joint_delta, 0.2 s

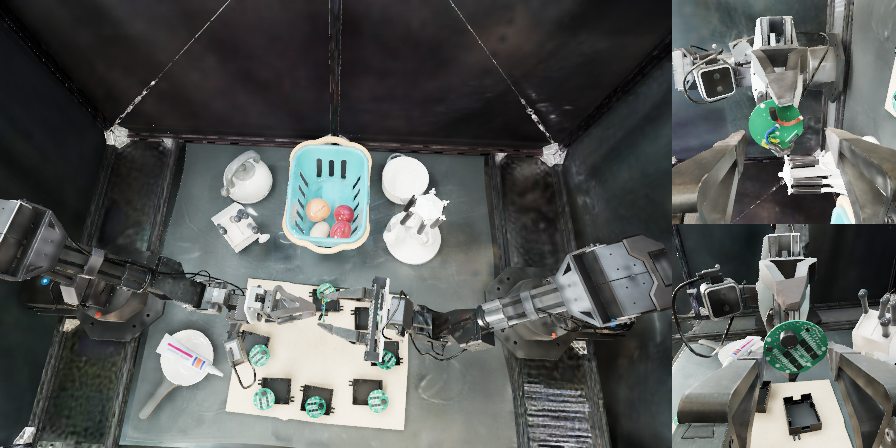R joints 16 6 51 24 -63 -12, -45 -5 210, 10 99 7, 100 -10 -1, 43. L joints -7 0 57 -2 -54 92, -44 25 208, -10 -99 -2, -1 2 -100, 57. Camera -149 -20 959, 34 1 -94, 4 -100 1

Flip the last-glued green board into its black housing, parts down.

R500500500500500500488 L501509478500504498501
